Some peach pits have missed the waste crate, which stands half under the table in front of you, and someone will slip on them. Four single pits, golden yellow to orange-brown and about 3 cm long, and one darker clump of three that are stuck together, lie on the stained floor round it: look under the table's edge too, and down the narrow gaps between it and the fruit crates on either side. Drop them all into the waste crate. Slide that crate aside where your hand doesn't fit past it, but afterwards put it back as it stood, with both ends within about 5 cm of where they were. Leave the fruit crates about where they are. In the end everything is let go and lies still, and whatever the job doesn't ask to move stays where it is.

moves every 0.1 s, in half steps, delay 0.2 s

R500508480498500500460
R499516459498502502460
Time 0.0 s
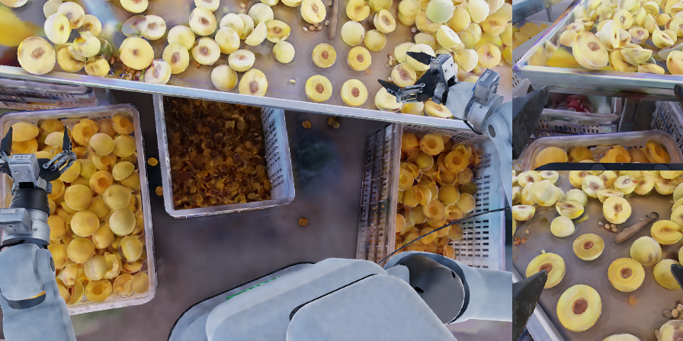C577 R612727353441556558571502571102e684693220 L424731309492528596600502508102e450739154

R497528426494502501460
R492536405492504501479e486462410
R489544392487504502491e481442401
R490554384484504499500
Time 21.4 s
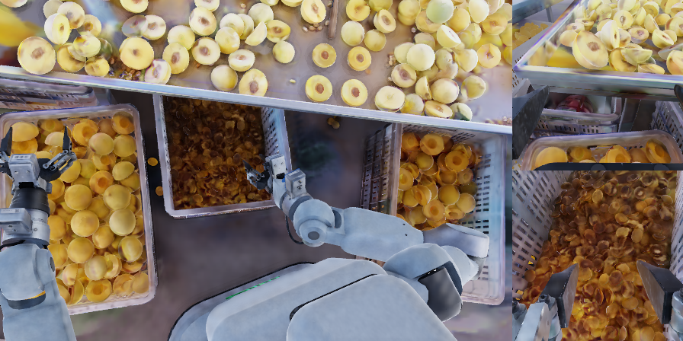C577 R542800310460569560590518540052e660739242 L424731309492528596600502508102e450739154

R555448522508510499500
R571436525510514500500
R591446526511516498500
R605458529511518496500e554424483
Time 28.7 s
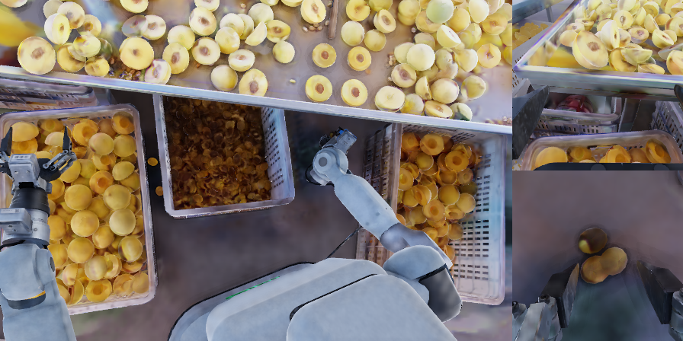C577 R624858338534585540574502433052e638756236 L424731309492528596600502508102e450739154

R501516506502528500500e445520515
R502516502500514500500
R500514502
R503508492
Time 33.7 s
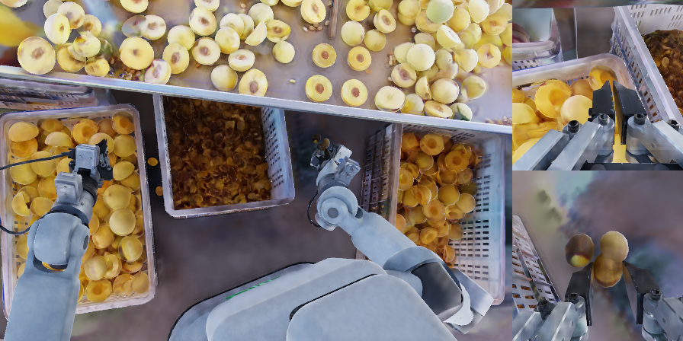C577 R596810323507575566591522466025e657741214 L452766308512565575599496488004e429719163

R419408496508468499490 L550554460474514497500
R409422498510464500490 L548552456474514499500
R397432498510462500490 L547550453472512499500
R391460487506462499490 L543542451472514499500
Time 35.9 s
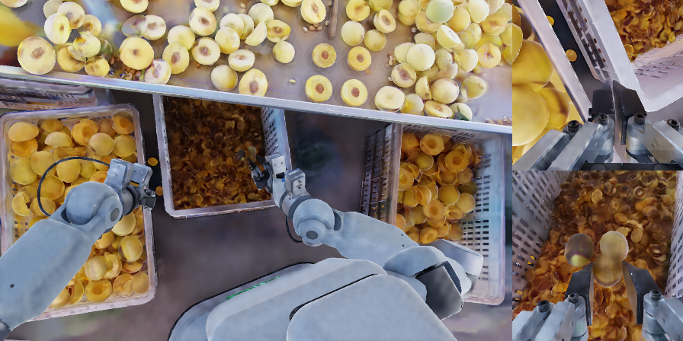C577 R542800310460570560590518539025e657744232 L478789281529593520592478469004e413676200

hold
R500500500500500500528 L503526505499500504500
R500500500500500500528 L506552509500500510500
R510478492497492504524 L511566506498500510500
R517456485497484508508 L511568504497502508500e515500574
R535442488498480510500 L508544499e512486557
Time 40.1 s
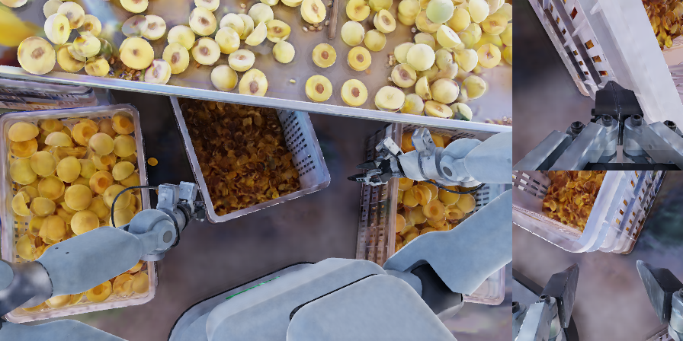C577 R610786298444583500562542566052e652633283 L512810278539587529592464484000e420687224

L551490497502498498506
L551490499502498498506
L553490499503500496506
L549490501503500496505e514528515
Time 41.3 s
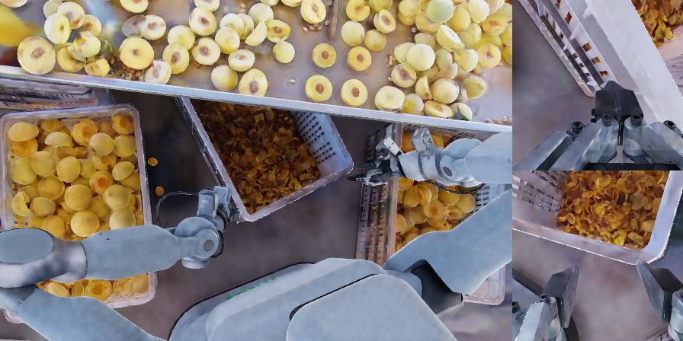C577 R610786298444583500562542566052e652633283 L532810277535587534594467488000e429700237

L548490506502498498506e522534514
L547490508503498496506
L543490510505498497506
L537492509504498499506
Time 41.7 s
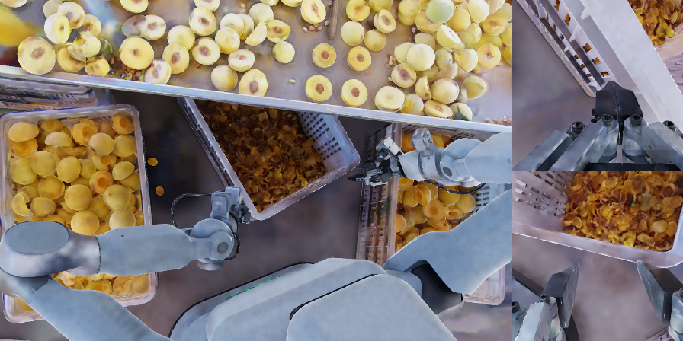C577 R610786298444583500562542566052e652633283 L539810278533587535594469489000e433705241

L531492510502500498506
L525490508503500496506
L521490510503500496505
L523490508502500498505
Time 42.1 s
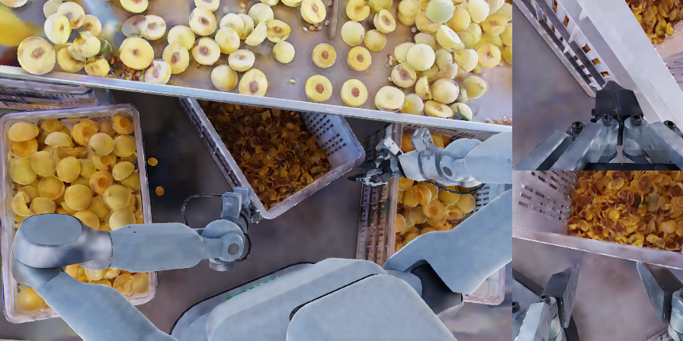C577 R610786298444583500562542566052e652633283 L544810278532587537595469490000e437708245

L525490508502498498505
L527490509503498496506
L523492508503500496506
L517492507502500498506
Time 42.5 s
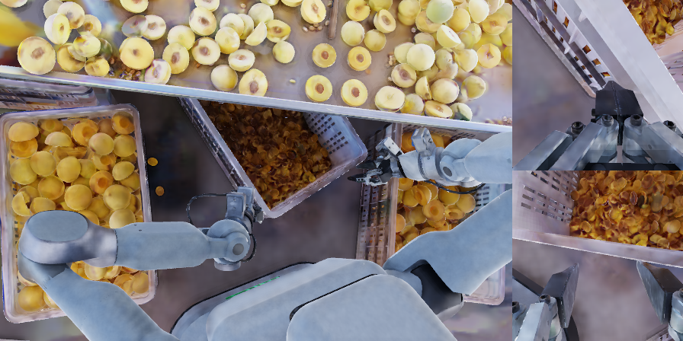C577 R610786298444583500562542566052e652633283 L546810279531587537595470491000e439709246

L511492508502500498506
L511490506503500496505
L511490506503500496505
L509492506503500496506
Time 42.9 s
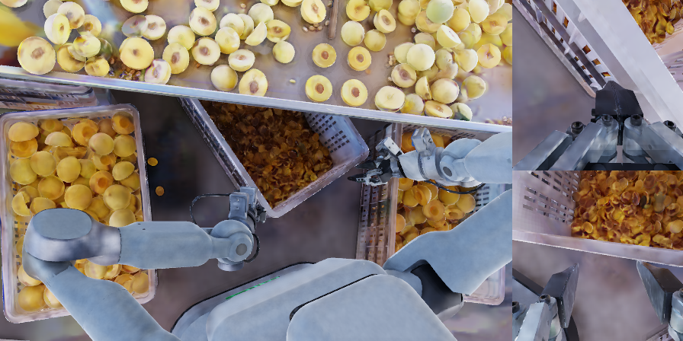C577 R610786298444583500562542566052e652633283 L548810279531587538595470491000e440710247

L509492506501500496506
L509492506500500498505
L509492506502500498505
L507492505502500498505
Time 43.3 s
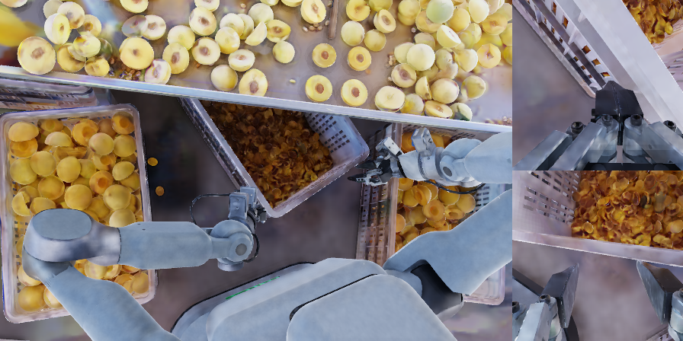C577 R610786298444583500562542566052e652633283 L548810279532587538595470491000e440710247

L505494505500500498506
L504496503500500498506
L504496503500500498505
L499498504500500500505
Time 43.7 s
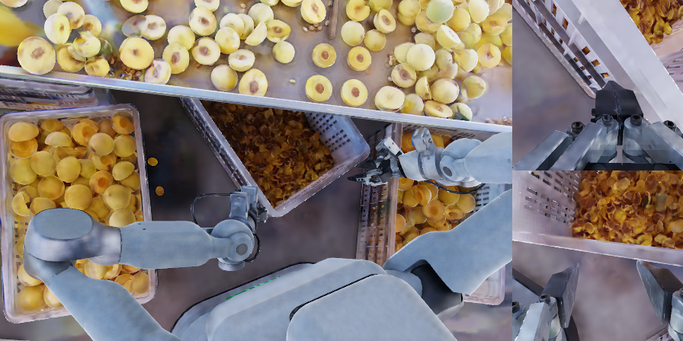C577 R610786298444583500562542566052e652633283 L549809279532587538595469490000e441711247

L500498502500500500505
L500498502500500500505
L500498502500500500505
L500498502500500500505
L500500502500500500505
L500500502500500500505
L500500502500500500505
L482498489502506502505
L464496475504514503505
L431504455505526509540
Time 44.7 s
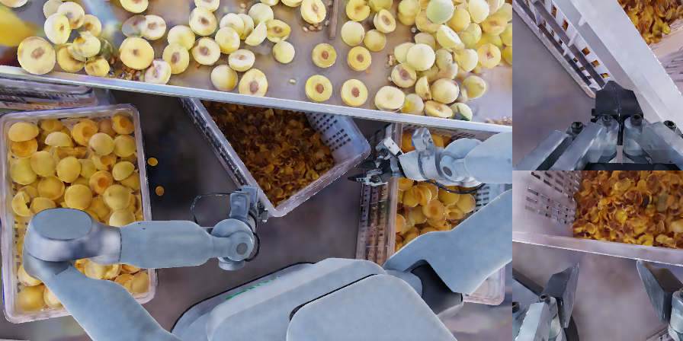C577 R610786298444583500562542566052e652633283 L549808280533586539594469488000e438708246

L405518440503534515540
L398528447503538517540e440444437
L398536457503540519523e450452440
L403546477502540521511
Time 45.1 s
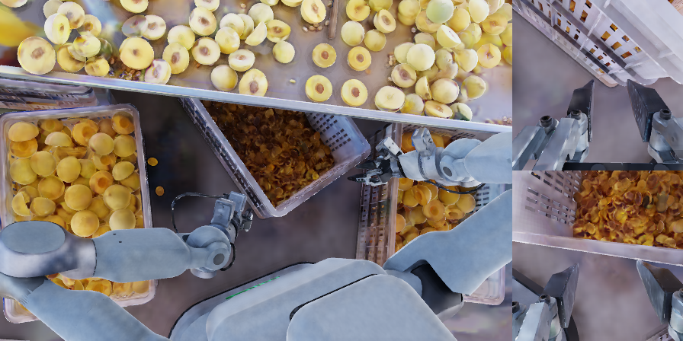C577 R610786298444583500562542566052e652633283 L535807273538585535590475464040e430699239

L406552489502540523500
L410556504502538525500
L413560511499538526500
L422560519497538528500
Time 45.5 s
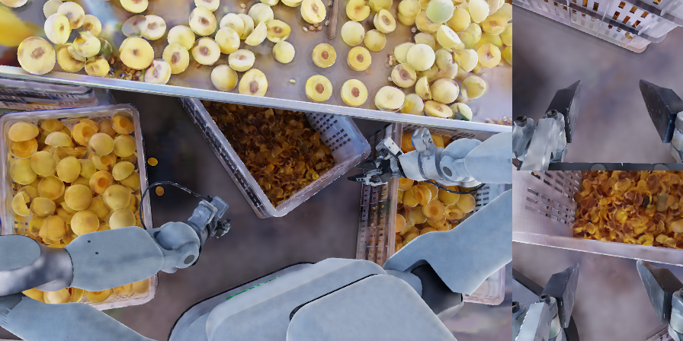C577 R610786298444583500562542566052e652633283 L520815272536589527577488437051e426690236

L424560525497536528500e525490541
L428558530497536528500e532494548
L429558532495536530500
L431556534492536531500
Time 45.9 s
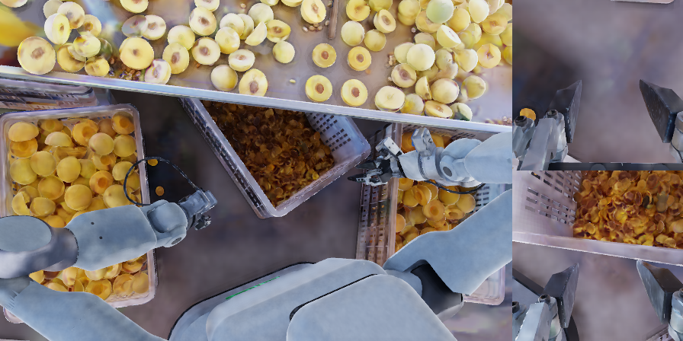C577 R610786298444583500562542566052e652633283 L509824276529594518559498419051e430686243

L428556538492534533500
L424556539492532533500
L420556539492532535500
L418554536491530537500
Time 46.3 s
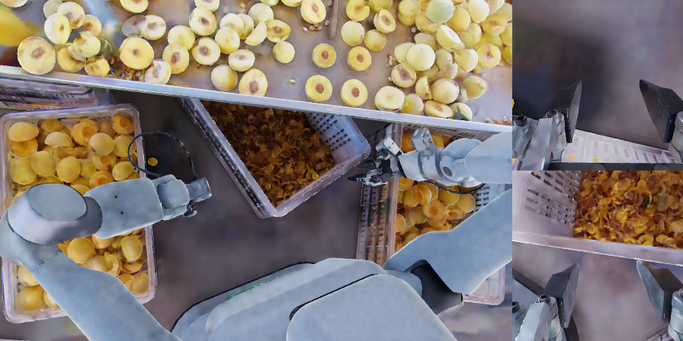C577 R610786298444583500562542566052e652633283 L499833284514599508534503406051e442685256

L421554535491530537500
L430546528494524533500
L439536524495518530500
L453526512496512522500
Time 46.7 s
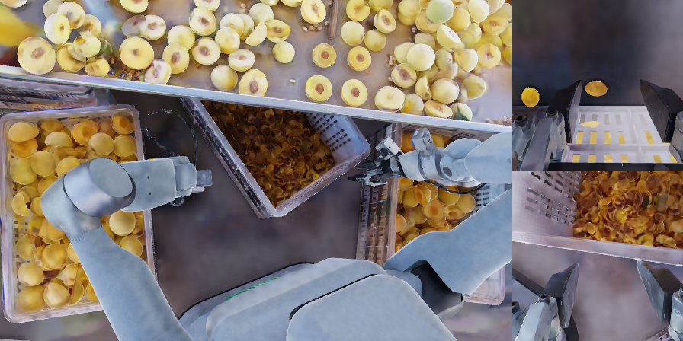C577 R610786298444583500562542566052e652633283 L488842291492600501510502401051e457687268

L464518510499508516500e510526500
L471512501498502510500e493520495
L487508496
L488504498
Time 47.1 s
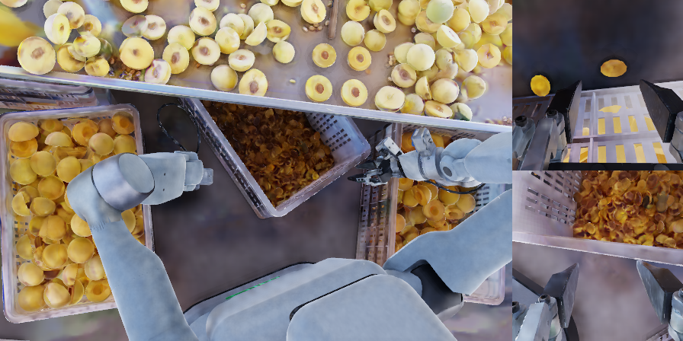C577 R610786298444583500562542566052e652633283 L481847295479598500501500400051e465692271

L487504496
L487504496
L487504496
L489502496
L492502499
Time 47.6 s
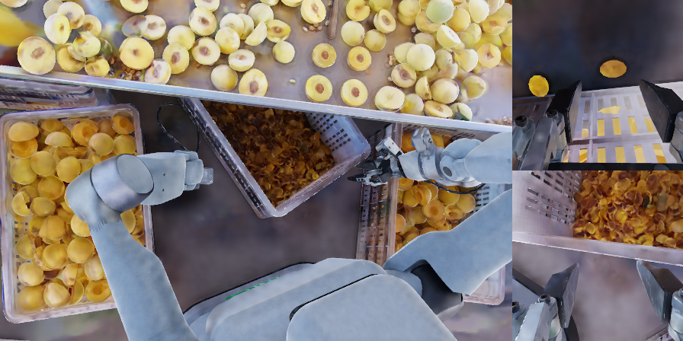C577 R610786298444583500562542566052e652633283 L481847295479598500501500400051e465692271

L496502499
hold
hold
hold
